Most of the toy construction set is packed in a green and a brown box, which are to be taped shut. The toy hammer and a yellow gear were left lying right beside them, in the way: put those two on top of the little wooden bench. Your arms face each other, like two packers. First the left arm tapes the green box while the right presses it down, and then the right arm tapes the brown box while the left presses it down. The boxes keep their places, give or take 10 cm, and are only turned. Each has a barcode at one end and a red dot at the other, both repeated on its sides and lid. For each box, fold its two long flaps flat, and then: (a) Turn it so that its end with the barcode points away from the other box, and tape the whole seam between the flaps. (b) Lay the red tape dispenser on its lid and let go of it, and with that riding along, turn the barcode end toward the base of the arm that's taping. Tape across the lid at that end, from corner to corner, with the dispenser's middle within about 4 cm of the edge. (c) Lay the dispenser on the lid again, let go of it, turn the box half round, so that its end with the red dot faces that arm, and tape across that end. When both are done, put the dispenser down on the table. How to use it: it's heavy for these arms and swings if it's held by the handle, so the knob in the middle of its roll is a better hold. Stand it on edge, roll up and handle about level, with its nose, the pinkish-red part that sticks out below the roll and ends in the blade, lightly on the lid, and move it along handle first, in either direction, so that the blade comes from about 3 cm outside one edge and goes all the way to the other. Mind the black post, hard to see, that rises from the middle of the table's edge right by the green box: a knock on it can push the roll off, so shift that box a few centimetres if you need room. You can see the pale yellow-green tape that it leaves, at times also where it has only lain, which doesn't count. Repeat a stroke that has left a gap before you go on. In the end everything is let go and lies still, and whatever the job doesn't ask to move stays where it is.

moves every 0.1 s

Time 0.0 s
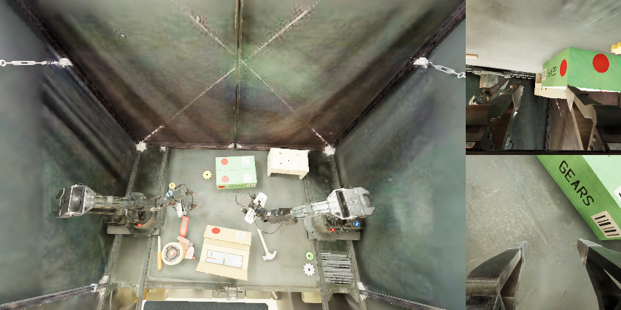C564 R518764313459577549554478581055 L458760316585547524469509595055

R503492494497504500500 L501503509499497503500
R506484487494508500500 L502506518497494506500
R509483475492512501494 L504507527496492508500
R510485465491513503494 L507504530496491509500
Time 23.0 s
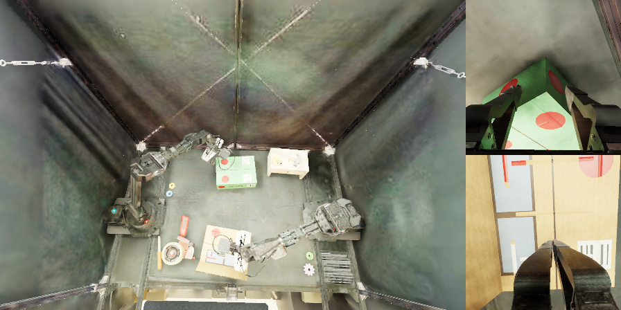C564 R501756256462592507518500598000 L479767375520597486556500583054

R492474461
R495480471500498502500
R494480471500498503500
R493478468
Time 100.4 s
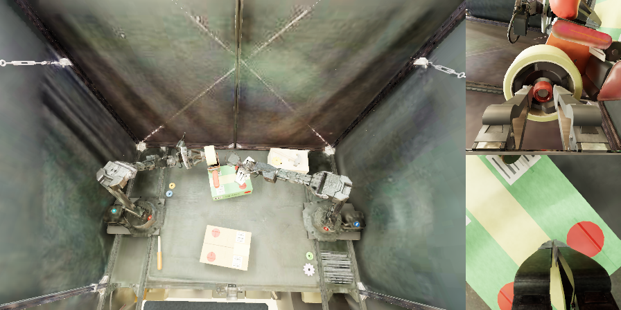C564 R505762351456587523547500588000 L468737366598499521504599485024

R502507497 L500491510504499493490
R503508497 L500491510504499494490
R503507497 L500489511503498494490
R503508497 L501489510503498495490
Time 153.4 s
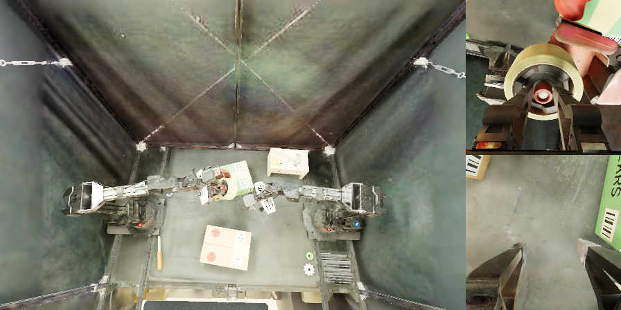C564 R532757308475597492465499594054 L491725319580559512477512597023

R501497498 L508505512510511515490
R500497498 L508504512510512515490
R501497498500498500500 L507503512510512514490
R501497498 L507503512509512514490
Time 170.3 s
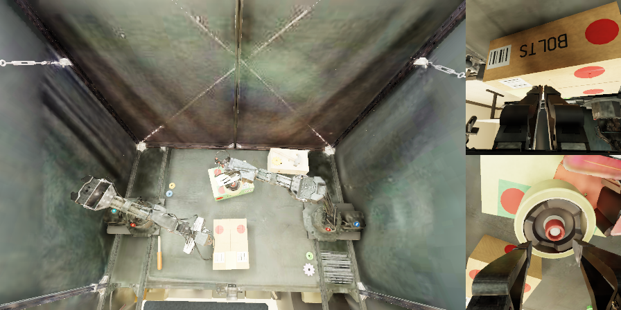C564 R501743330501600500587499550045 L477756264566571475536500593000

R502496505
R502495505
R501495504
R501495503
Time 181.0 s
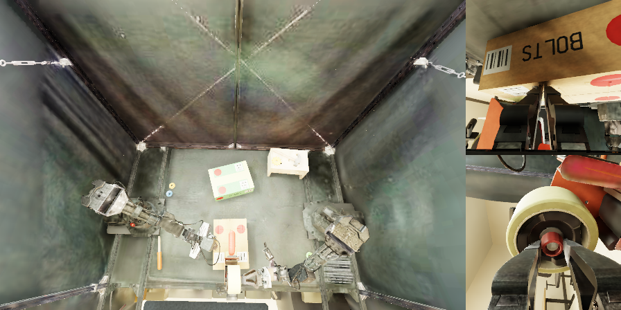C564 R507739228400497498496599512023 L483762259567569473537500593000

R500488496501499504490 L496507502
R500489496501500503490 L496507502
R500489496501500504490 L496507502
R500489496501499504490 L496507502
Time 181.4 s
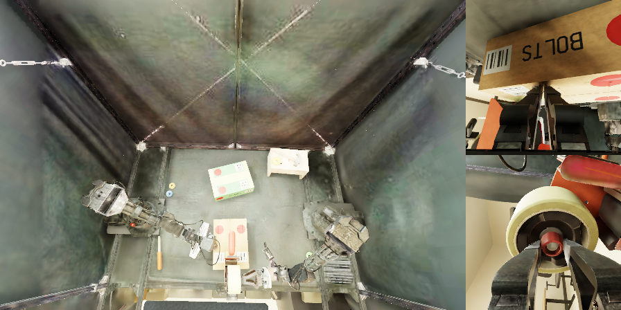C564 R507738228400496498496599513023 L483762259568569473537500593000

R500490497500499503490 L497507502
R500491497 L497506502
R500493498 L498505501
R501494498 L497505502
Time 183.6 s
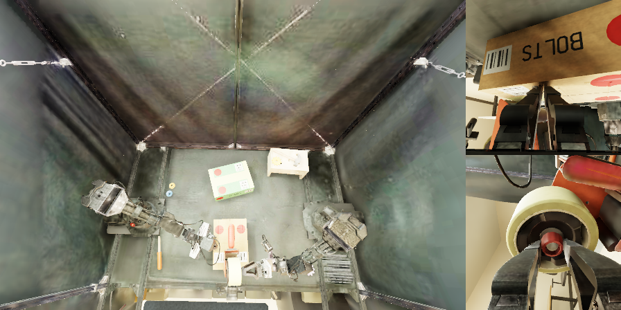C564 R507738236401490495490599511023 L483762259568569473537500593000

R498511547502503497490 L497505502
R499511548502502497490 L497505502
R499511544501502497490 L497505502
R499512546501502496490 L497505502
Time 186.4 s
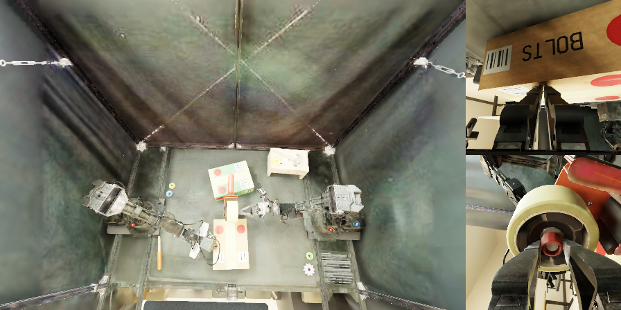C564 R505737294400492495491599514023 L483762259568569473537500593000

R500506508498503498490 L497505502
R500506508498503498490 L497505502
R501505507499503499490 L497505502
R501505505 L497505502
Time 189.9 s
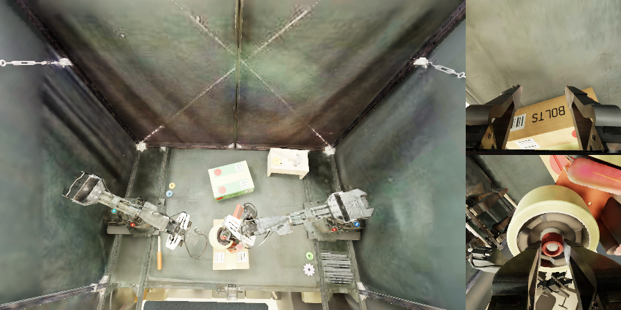C564 R491732267444582493573545448023 L447759273522597491537500593053

R495501484496509481490 L501491500
R496503486497510481490 L504491498
R497505488497510481490 L506491498
R499507490497510482490 L507491497499500497500
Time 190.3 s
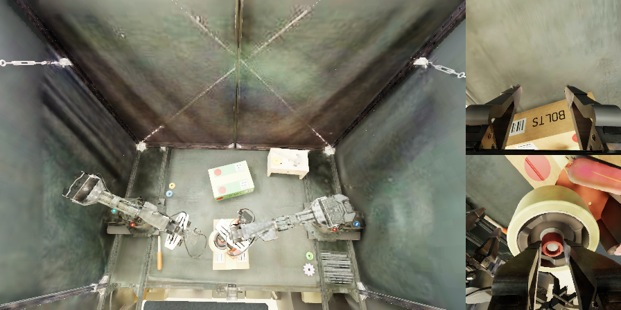C564 R489736264462592495575528440023 L445759273520598491537501593053

R501508492497511482490 L507491497499500497500
R502508494497512482490 L507491498499500497500
R503508496497513482490 L506493498
R503508498498513483490 L504496499
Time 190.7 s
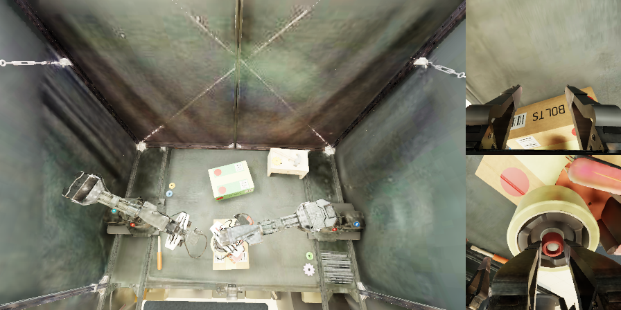C564 R489743261485599495570507429023 L447757273522597491537501593053

R503502499499510489490 L502498499
R503500502502507491490
R503499502503505492490
R503500502503504493490
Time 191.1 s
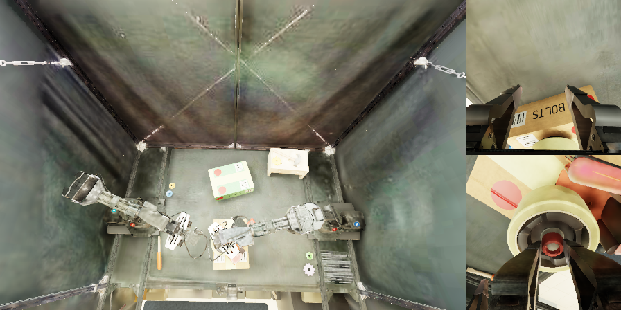C564 R489748261496600497565501424023 L447757273522597490537501593053

R503496500502504495490
R503495500502503497490
R504496500502502498490
R504497501
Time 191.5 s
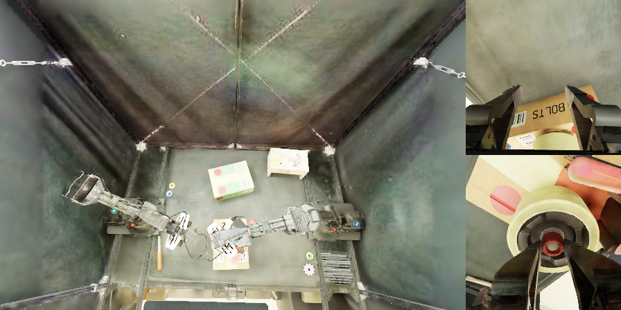C564 R489749262499600499564500424023 L447757273522597490537501593053

R504498500
R504498500
R504499500
R505499500501502498519
R505499500501502498519
R505499500501502498516
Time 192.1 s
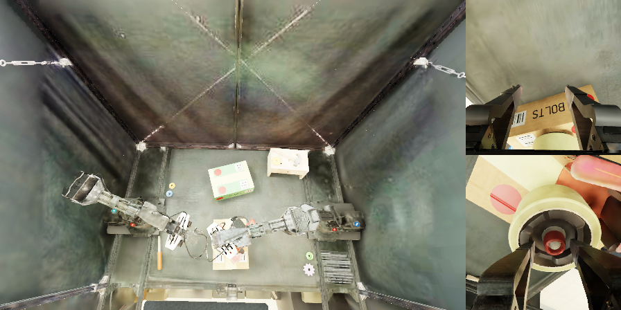C564 R488749262498600499564500423040 L447757273522597490537501593053

R505499500501502498500
R505499500
R504499500
R503498499
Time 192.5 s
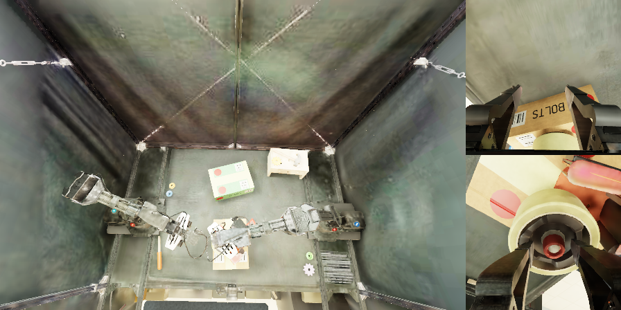C564 R489750262500600500563500422041 L447757273522597490537501593053

R501497499
R501497499
R500497498
R499497498
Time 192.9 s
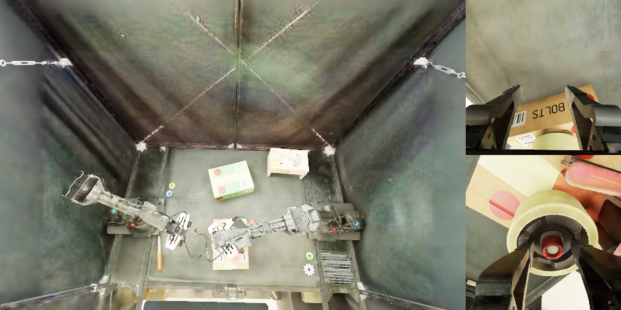C564 R490750262501600500563499422041 L447757273522597490537501593053

R499497499
R499498500
R499498500
hold
R499498501
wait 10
R501493500 L502500501
R501485499501499500500 L503500502
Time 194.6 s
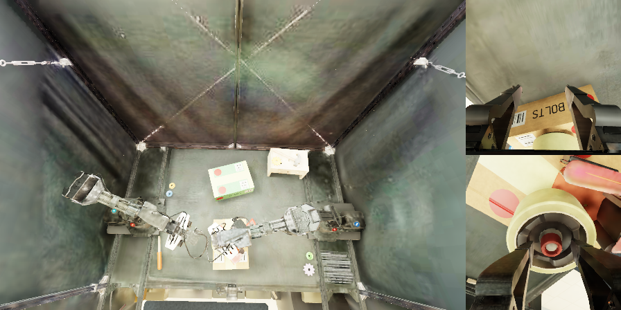C564 R490748262500600500563500422041 L447757273523597490538501593054

R505482496502493500500 L505500504
R509483494503487500500 L507500505
R514489488504481500500 L508501506
R516492485505478501500 L508501506
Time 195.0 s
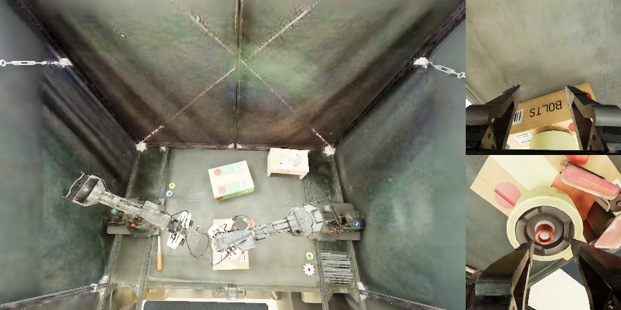C564 R492742260498600503574503433041 L449756274523597490538500593054

R518499485506478500500 L508501506
R518503486506478500500 L508501506
R519505487506478500505 L508501505
R519506487506478499505 L508501505
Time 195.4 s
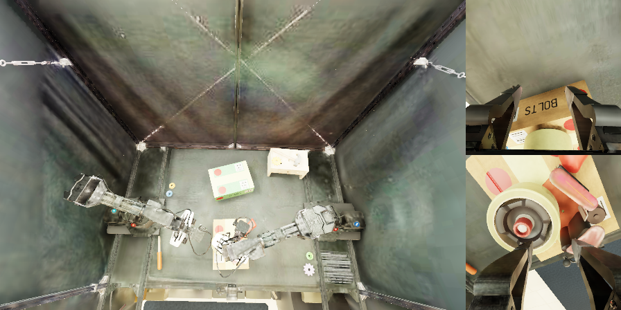C564 R498741256495599509589508455044 L452757276523597490538500593053

R518506487506478500505 L508501506
R519507487506478499500 L508500506
R518507488507478500500 L508500505
R518507488507478500500 L508501505
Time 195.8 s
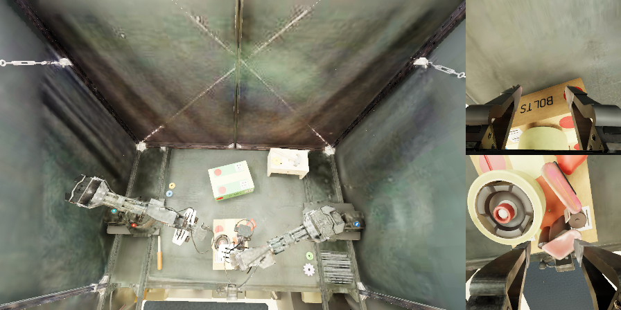C564 R503741252492599513597511477047 L454756277523597490538500593053

R519508487507478500500 L508500505
R518508487506477499500 L508500506
R518508487506477499505 L509500506
R518508488507478499505 L508501506
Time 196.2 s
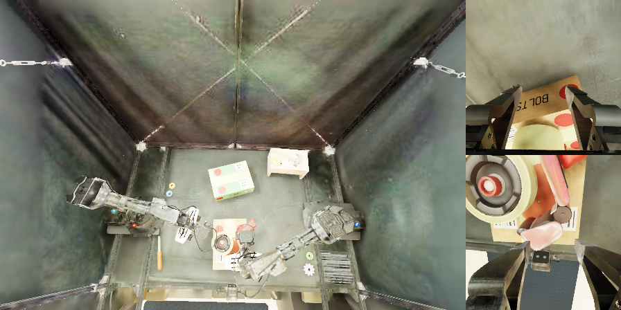C564 R509741247486598517599513508050 L457757279523597490538500593054

R518508489507478500500 L508501505
R518509488507478500500 L508501505
R518510488507478500500 L508500505
R518511488507477500500 L508500506
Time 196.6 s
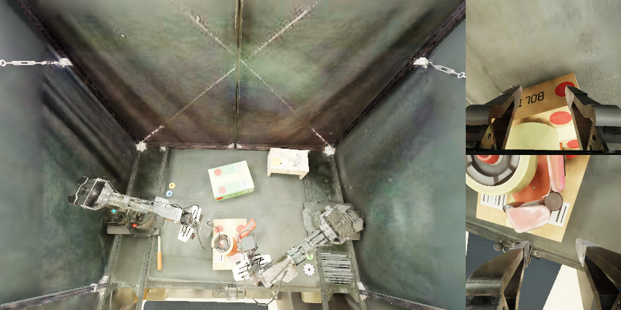C564 R515742243480596519593513534051 L460757280522597490538500593054

R517514489507477499500 L508500506
R516515489507477499500 L508500506
R513519491507478500500 L509500506
R512522492507478500500 L508500505
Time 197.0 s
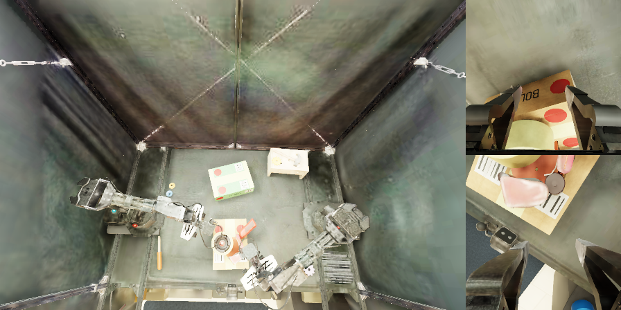C564 R519744240474595519583511555051 L462757282522597490538500593054

R510525495507477500500 L508500505
R508526497507477499500 L508500505
R504526498507478500500 L508500506
R502528500507478500500 L508500506
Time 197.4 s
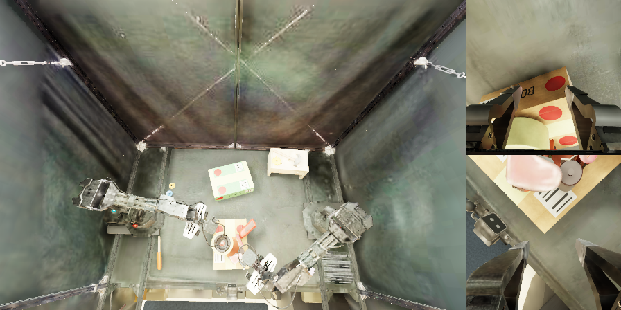C564 R521751238467593518563507578051 L465757283522597490538500593054

R501528501507477500500 L515503509
R501528501507477499500 L521506512
R502521500505485499500 L517505510
R502520501504491499500 L514509507
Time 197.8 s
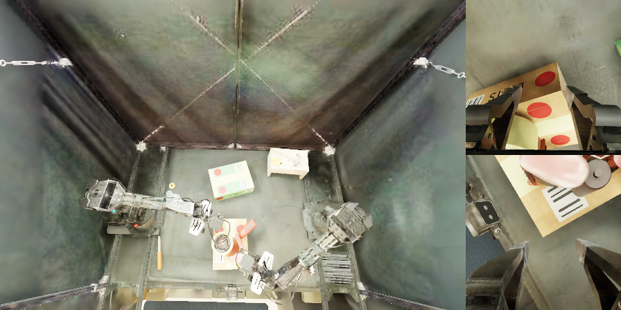C564 R521757238463592515545504589051 L470758286522597490538501593054

R502520502503494499500 L513512504
R501521502503494499500 L513513504
R502521502503495498500 L511511504
R502521503504496498500 L510508503
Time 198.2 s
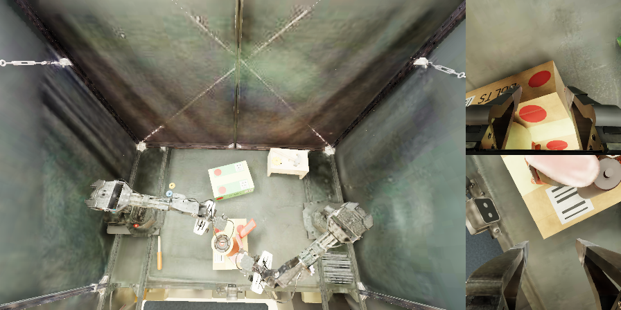C564 R521759238461591513540504592051 L474763287522597490538501593054

R502519504504497497500 L506505502
R503521504503498497500 L504504501
R503523504503498497500 L503505501
R502524503503499497500 L503507501
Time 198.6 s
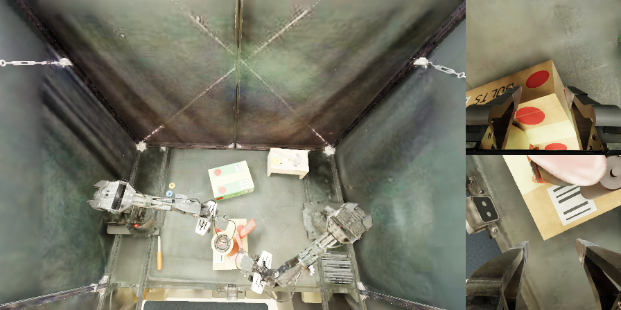C564 R520761238460591513538504593051 L476765287522597490538501593054

R502525504503499497500 L502508500
R502523505503500497500 L501507500
R503520504503500497500 L500505500
R503518505503500497500 L499503500
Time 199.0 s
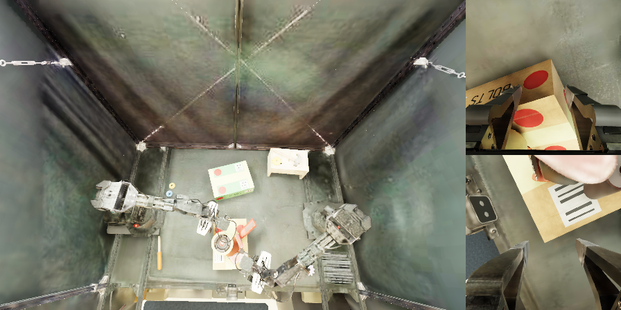C564 R520763238460591513537503593051 L477767287523597490537500593054

R504517505503500497500 L498501500
R503516504503500497500 L498501500
R503516504503500497500 L498501500
R503516504502500497500 L498501500
R503512503502499498500 L498501500
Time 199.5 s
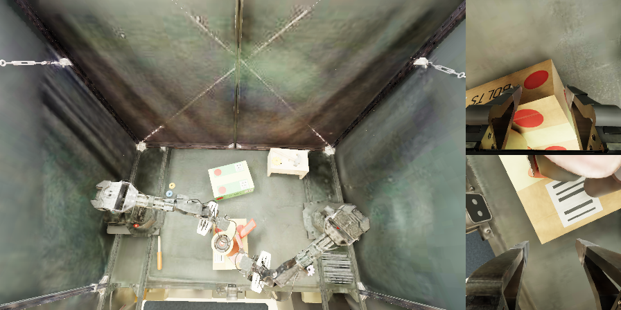C564 R521766238461591514537501593051 L477767287523597490538501593054

R502507503 L498501500
R500503502 L498501500
L498501501
L498501501
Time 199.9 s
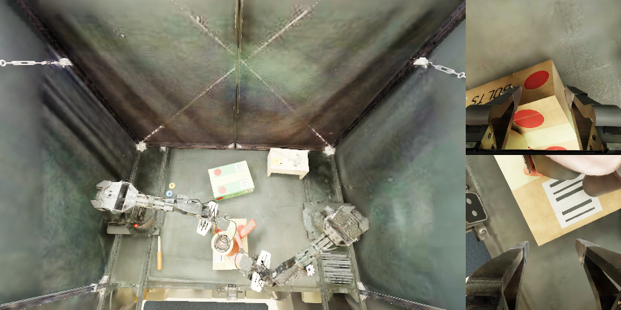C564 R521767239462591515537500593051 L477767287523597490538501593054

hold
hold
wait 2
R497500502 L503499497
R494500505 L505499495
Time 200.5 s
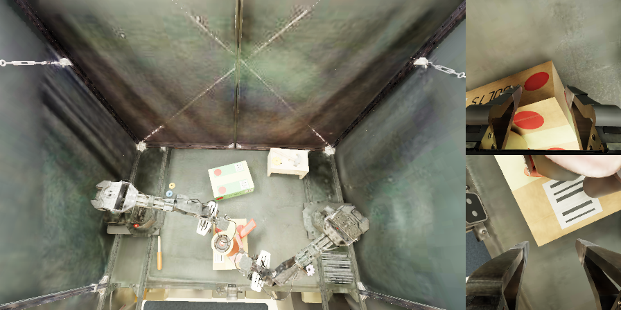C564 R521767240462591515537500593051 L477767287522597490537501593054

R495500510500496500500 L504499489500496499500
R496499514499493500500 L505499485500492499500
R504499516499487500500 L500499480500487499500
R509495519498483500500 L496498479500483499500
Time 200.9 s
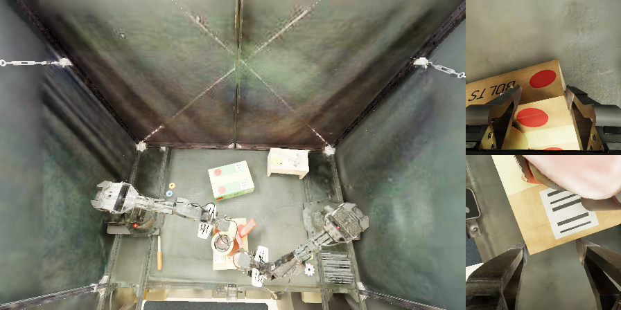C564 R521768243461591510523499597052 L477767284524597493523501597054

R511496523499481500500 L492498477500481500500
R511496525499481501500 L489499475500482500500
R509497526499482501500 L488499473500482500500
R508497527498482500500 L489499472500482500500
